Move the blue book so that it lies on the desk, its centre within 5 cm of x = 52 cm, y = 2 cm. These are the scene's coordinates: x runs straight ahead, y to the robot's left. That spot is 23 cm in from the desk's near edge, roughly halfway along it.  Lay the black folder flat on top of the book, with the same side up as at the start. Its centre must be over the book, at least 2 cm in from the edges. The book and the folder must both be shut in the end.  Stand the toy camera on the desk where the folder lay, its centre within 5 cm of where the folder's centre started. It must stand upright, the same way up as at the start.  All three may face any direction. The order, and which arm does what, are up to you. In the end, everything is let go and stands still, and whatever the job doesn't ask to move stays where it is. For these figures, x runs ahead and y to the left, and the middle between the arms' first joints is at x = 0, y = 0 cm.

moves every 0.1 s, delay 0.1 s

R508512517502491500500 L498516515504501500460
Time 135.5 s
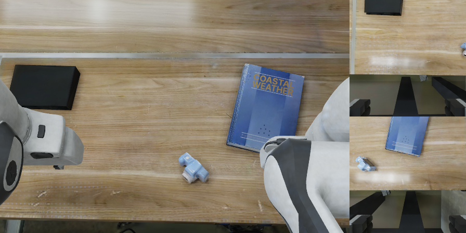C565 R562689312500600498600500498079e561601201 L437687314502600499600498501079e435601201

R515525533504483500500 L495531531509502500460
R523538549505478501500 L492549545513502501460
R524540554506474502500 L491552549514502501480
R524538556506473503500 L492551550514503501500
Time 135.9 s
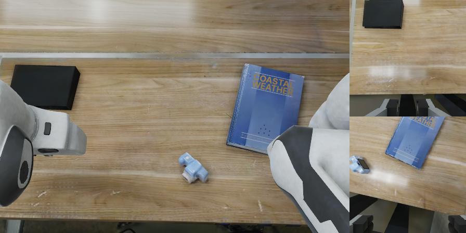C565 R569700326499600504597500525078e563597218 L435701327502599513600498498017e435597216

R524539555506473503500 L492552550514503500500
R523539555506474504500 L493552552515502499500
R513523534503485503500 L496530531509501500500
R513521532503485503500 L496531532509502500500
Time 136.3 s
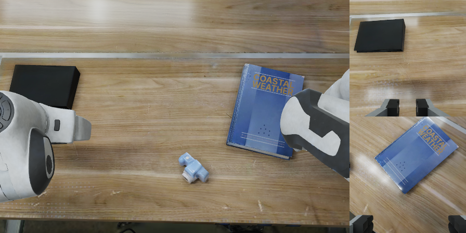C565 R579716347493599510581500559078e565597248 L432722346502595532600499495017e435597248

R507511521503488502500 L498514521506502499500
R516526535503485504500 L493526525507502500500e496518548
R511520524501488502500 L498534523506501501500e482523554
R505508515501496502500 L500521519505500499500
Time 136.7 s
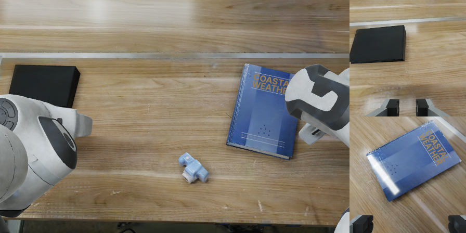C565 R584724358487599512567500574078e564602263 L430729354503592539600500492017e435603264

R509514521502488502500 L496526529509501498500
R517529540504477505500 L495537535511502499500
R527547556502475507500 L494550543513501499500e415573556
R522543549501479506500 L495540535511500498500e443561540
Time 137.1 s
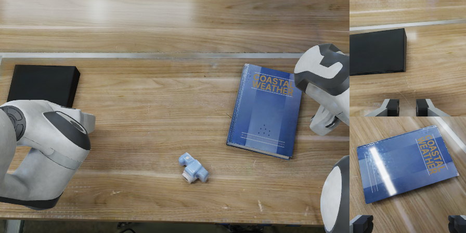C565 R590733370480597511548500588078e566610276 L429741365505587549600500490017e417615280

R512528539502482505500 L499523518506500499500
R507519524502488504500 L504500506
R507518516501493503500 L503499503
R503508508500497501500
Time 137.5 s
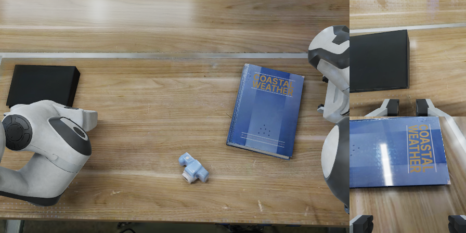C565 R596746383472596507527500596078e573625292 L428750372506583556600500490017e403630290

R499500504
R499498500
hold
hold
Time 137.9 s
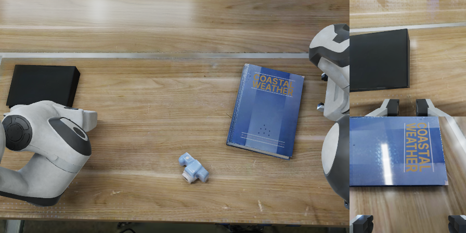C565 R596747385472596507525500597078e574627294 L428750372506583555600500490017e403630290

hold
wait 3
R495513499 L501508503501501500500
R491525498 L501515505502501500500
R487532499 L500520508503500500500
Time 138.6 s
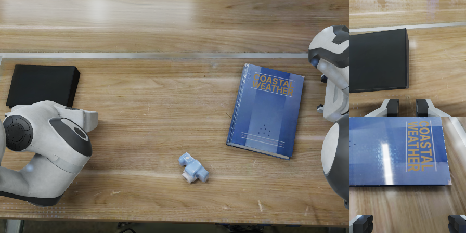C565 R595748384472596506525501597078e574627294 L429751372506583556599500490017e403631290

R486527501 L498519509503500500500
R483513503 L500511511e505510509
R481506504501499500500 L501506510501500500500
R481502504501498500500 L502502509
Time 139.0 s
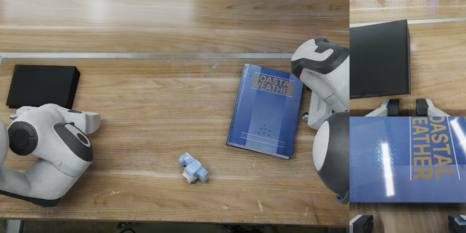C565 R588758384472596506524501597078e573632298 L429758376506581559599500490017e400640295

R483502504501497500500 L500502507501500500500
R488501503 L498503503500500500483
R491501503500498500500 L499502501500500500483e507498503
R496501502 Le509495502
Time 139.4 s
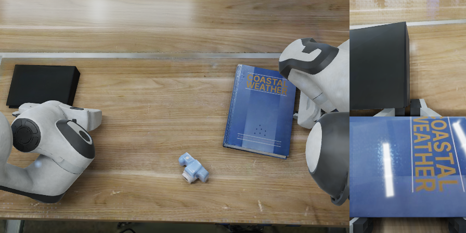C565 R582759385472596506521500598078e571632298 L429759379507580560599499490004e402641296

R498502502
R499502501 L500498499
R500501501 L500497499
R500501502 L500488499
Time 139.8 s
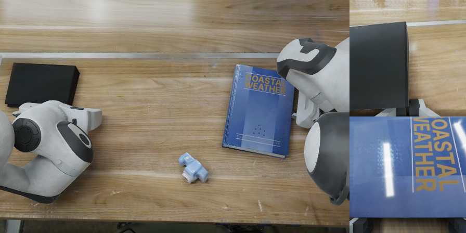C565 R581759385472596506520500598078e571632298 L429759379506580560599500490003e404640296

L500479500
L500470500
L500467499e517466484
L499476498e515474488
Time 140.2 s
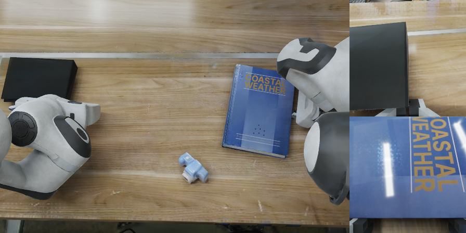C565 R581759386472596506520500598078e571633299 L429751379506580560599500490003e406633293

L500486498
L500497499
hold
L499498501
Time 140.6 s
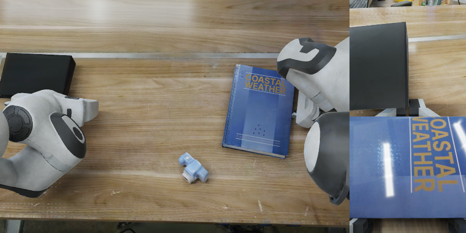C565 R581759386472596506520500598078e571633299 L429746378507580559599499490003e409627290

L499498501
hold
hold
hold
hold
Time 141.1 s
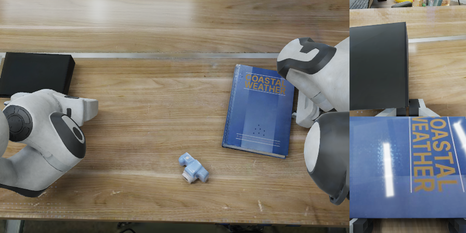C565 R581759386472596506520500598078e571633299 L429745379506580560599500490003e410627290

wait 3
L522497499500511500498
L544493499500522500498
L563490498500530499498
L564490497501534500498
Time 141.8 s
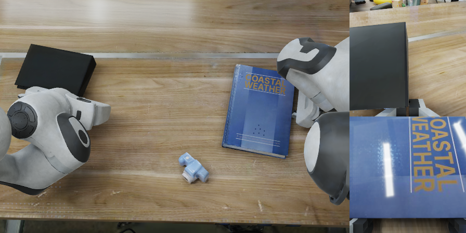C565 R581759386472596506520500598078e571633299 L442744378519580557595500468003e410626290

L568495497500535499498
L568497499500535498498
L570499501500536499498
L570499502500536499498
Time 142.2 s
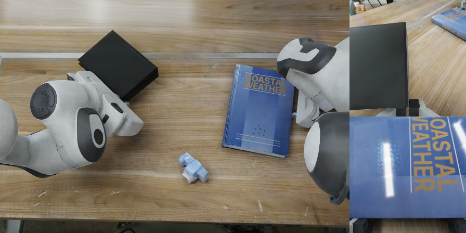C565 R581759386472596506520500598078e571633299 L472742375545580539565500424003e409628291

L570500500500535499498
L571499501500535498498e503530522
L568500502500534498498e508534524
L565502503500534499498
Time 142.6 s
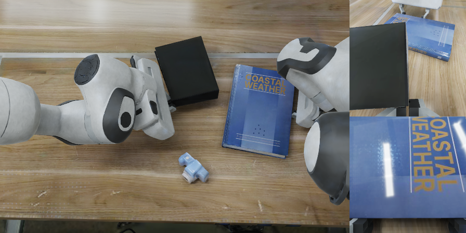C565 R581759386472596506520500598078e571633299 L499742373558580513523500403003e411635297

L560506502500530499498
L557509502499527499498
L539516504500519499498
L525520505499513499498
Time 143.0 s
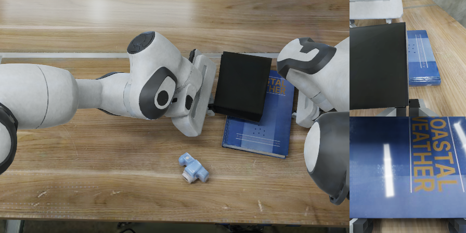C565 R581759386472596506520500598078e571633299 L526746371557580484473499404003e422650307

L511519504500507499498
L505515502500503499498
L501507503
L501503501
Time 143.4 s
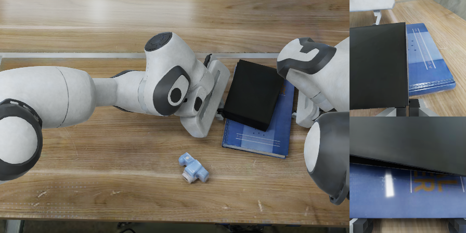C565 R581759386472596506520500598078e571633299 L531753372555581478464499407003e428658310

L501501501500500499517
L501501501500500499517
L501501501500500499516
hold
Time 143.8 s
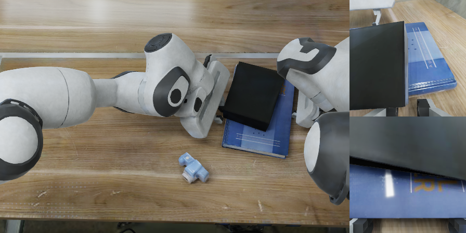C565 R581759386472596506520500598078e571633299 L531754372555581478464499407020e428658310

hold
hold
hold
hold
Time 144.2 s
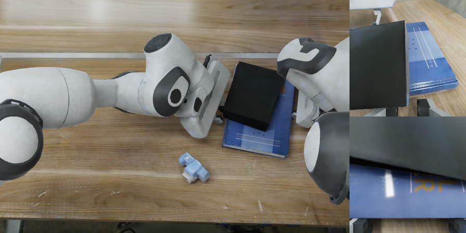C565 R581759386472596506520500598078e571633299 L531754372556580478464499407020e427658310

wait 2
L495496502
L490493504
L484482504501500504500
L482473503502501507500
L483463492505503513500
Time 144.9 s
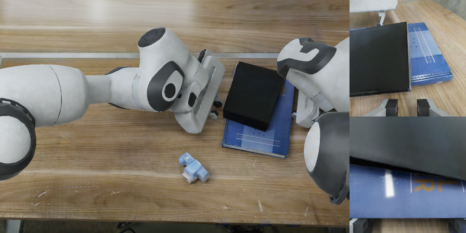C565 R581759386472596506520500598078e571633299 L528751374555581479465500406020e425657309

L482461483506505516500
L480470461508509519540
L478479447509513520540
L478493435511514521537
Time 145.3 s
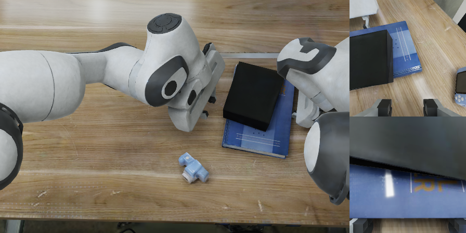C565 R581759386472596506520500598078e571633299 L519735364531594483453500412044e428633299

L479498435513515520516
L482502446512513516506
L485502457510510513500
L491501481506504506500e513484481
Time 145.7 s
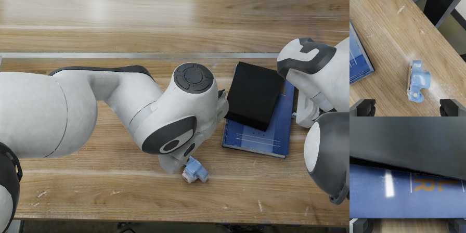C565 R581759386472596506520500598078e571633299 L512734342506600495437499423068e434615284

L496501495502500502500e508494492
L499501504
L498501501
hold
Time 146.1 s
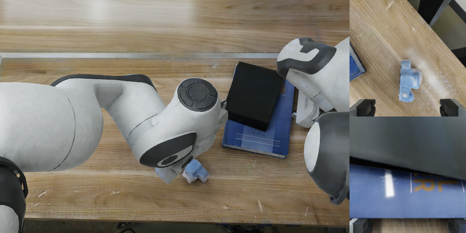C565 R581759386472596506520500598078e571633299 L510734337500600499434500425068e437611279

hold
hold
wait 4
L502514497501503500500
L503527494501505500500
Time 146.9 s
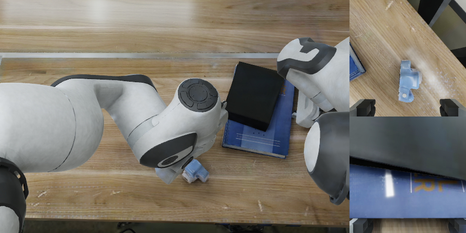C565 R581759386472596506520500598078e571633299 L510734337500600499433499425068e437612280

L505537493500504499500
L503537497500503499500
L501526502
L502519501
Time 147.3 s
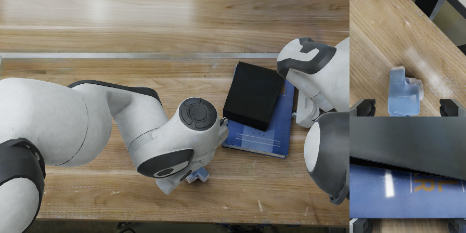C565 R581759386472596506520500598078e571633299 L511748334500600499429500429068e439617287

L502509502500500500495
L501504502500500500495
L501502502500500500491
L500501501500501500491
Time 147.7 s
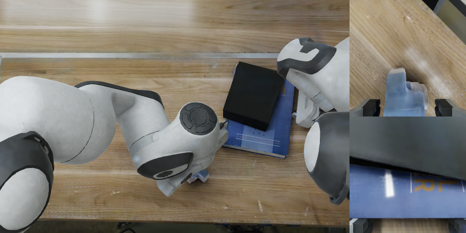C565 R581759386472596506520500598078e571633299 L511751334500600499429500429059e440620290

L501501500500501500491
L501501500500500500491
L501498500500500500491
L501495501500500500491
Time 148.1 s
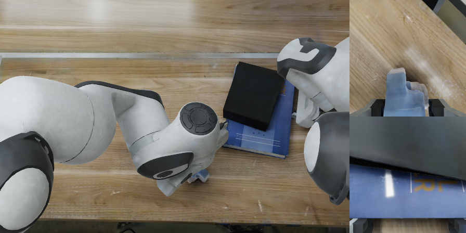C565 R581759386472596506520500598078e571633299 L511751334500600499429500429044e440620290

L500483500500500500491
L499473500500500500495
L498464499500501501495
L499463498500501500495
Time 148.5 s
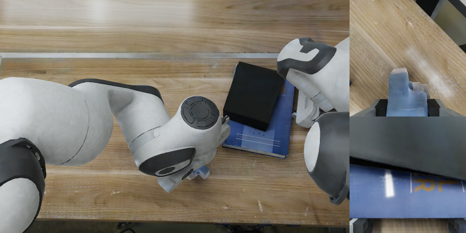C565 R581759386472596506520500598078e571633299 L511744335500600500429500429037e439616286

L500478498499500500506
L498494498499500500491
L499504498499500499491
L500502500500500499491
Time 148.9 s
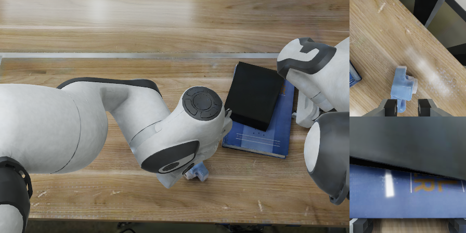C565 R581759386472596506520500598078e571633299 L511736334499600500429499429022e438612280

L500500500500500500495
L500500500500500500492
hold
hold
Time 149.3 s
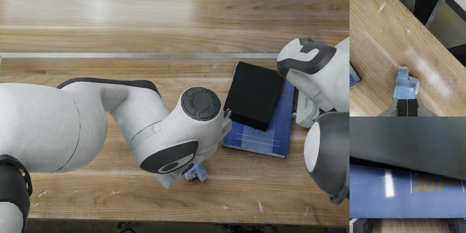C565 R581759386472596506520500598078e571633299 L511737334500600500429500429003e438612280

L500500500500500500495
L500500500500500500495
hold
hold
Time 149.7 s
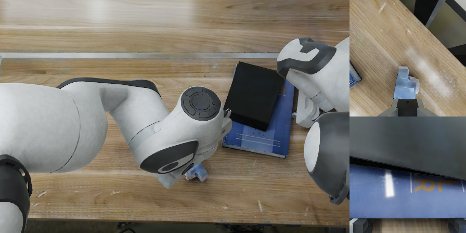C565 R581759386472596506520500598078e571633299 L511737334500600500429500429000e438612280

L498500502500502500540
L497500505500504500540
L495500507500506500540
L496500507500507500540
L497501506499506500525
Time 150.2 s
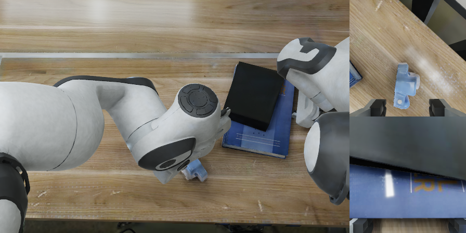C565 R581759386472596506520500598078e571633299 L510736336500600500426500433045e437612281

L497500506499506500511
L498500504500504500500
L499500502
hold
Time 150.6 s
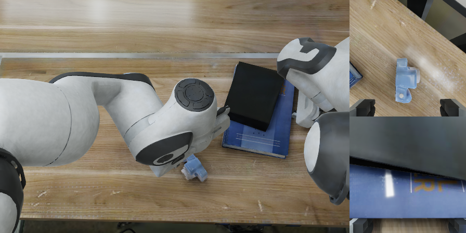C565 R581759386472596506520500598078e571633299 L508736338500600500421500439069e435613282

hold
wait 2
L504513496500501500500
L507525493500502500500
L507534493
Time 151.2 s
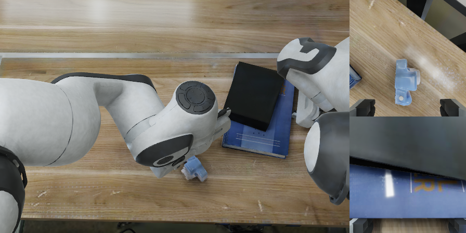C565 R581759386472596506520500598078e571633299 L509739337500600500420500440069e436614283

L504532499500501500500
L501521503
L501514502
L500505501500500500495
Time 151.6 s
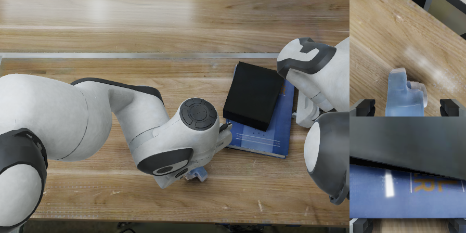C565 R581759386472596506520500598078e571633299 L511751336500600499419500441069e438621290

L500502501500500500495
L500501501500500500491
L500501502500500500491
L500501502500500500495
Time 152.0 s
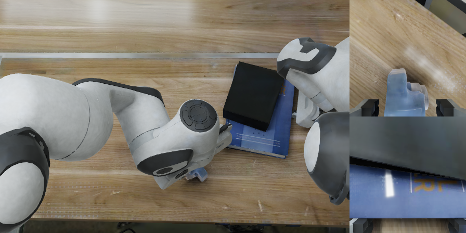C565 R581759386472596506520500598078e571633299 L511751336500600499419500441053e439621291

L500501501500500500491
L500501500500501500491
L500500500500501500491
L499500500500500500491
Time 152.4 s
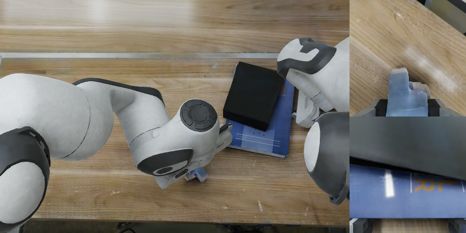C565 R581759386472596506520500598078e571633299 L511752336500600499419500442037e439622291

L500500500500500500495
L500500500500500500491
L500500500500500500495
L500490500500500500495
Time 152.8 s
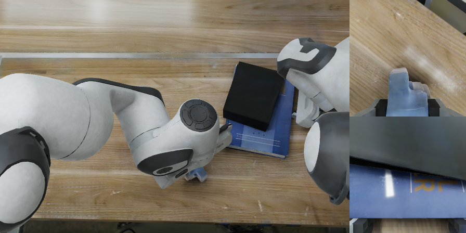C565 R581759386472596506520500598078e571633299 L511752336500600499419500442037e439622291

L500481500500500500495
L499468500500500500506
L498463498
L499472498
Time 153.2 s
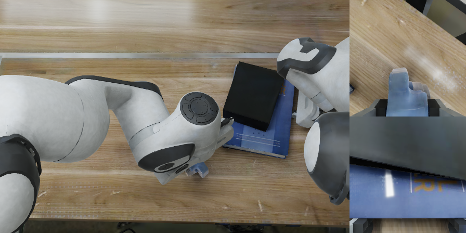C565 R581759386472596506520500598078e571633299 L511743337500600500419500442037e437617287

L499482498
L500494498
L499497498
L499499498
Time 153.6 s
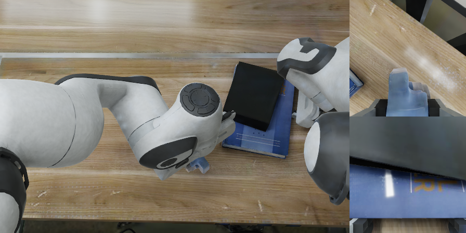C565 R581759386472596506520500598078e571633299 L511737336500600500419500442037e436613282

L500499498
hold
hold
hold
hold
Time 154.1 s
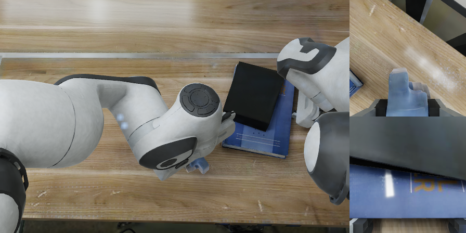C565 R581759386472596506520500598078e571633299 L511737336500600499419500442037e436613282

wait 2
L481502510500498500500
R499500500 L462504521500496500500
R496500500 L443506532500495500500
R492500501500498500500 L441507533500495499500
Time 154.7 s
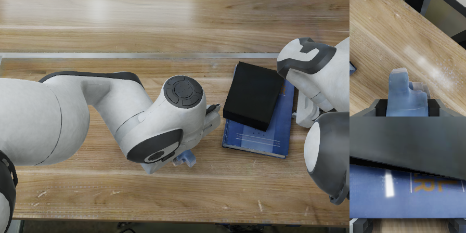C565 R581759386472596506520500598078e570633299 L500737342500600499421499438037e432613282

R480500503500495500500 L443505532500495500500
R471500505500493500500 L442503534500494500500
R460500506500491500500 L440501535500494500500
R455500506499490500500 L440501535500495499500
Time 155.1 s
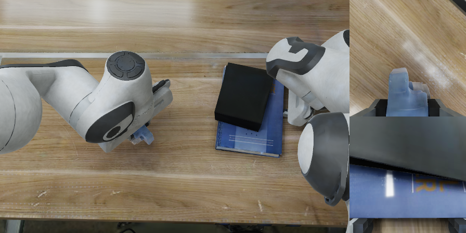C565 R573759387471596504512500599078e568633299 L474739356499600500427499431037e422614282

R449500504499488500500 L441502535500495499500
R446500502499488500500 L441502535499494500500
R445501499500488500500 L441502535499494500500
R446501497500488500500 L441501536500495500500
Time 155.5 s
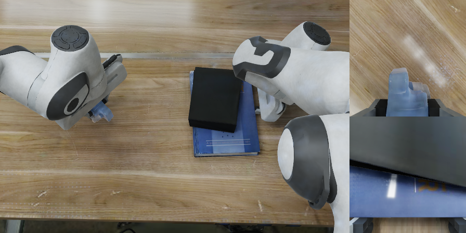C565 R551759389471596498494500600078e561634300 L448739371500600500434500425037e413618283

R447501494500487500500 L442503535500495500500
R447501492500487500500 L443506533500495500500
R449501489499488500500 L451511530499495500500
R451501488499488499500 L456515528499496500500
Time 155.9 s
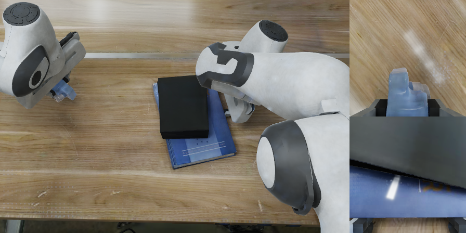C565 R532759387471596494477500597078e555634300 L426739384500600500439500421037e405625286

R459500488500490499500 L468519521500497500500e480531512
R464500489500492500500 L476522517e481530510
R476500492500494500500 L488521508
R484501494500496500500 L495518504
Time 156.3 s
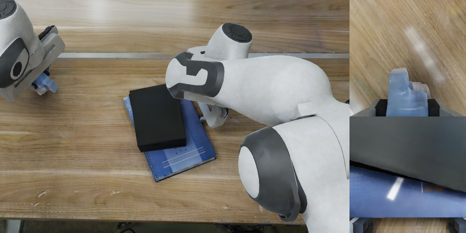C565 R513759382473596489463500593078e548635299 L412746393501600500443500418037e398636290

R493501497 L501510502
R497501498 L500507502
L498505502500499501534e493509500
L499504501500499501534e493508500
